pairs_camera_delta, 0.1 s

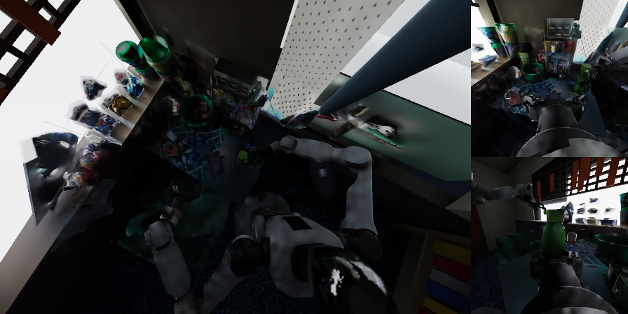R 39 14 1066, -95 30 13, -27 -95 17, 66. L -226 120 903, 26 -66 70, 95 30 -7, 102. Camera 1192, 0 -17 -98

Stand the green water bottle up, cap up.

R: position x=-2 y=+2 z=-1 rotation rx=-0.2 ry=-0.3 rz=-0.1 grip=-40
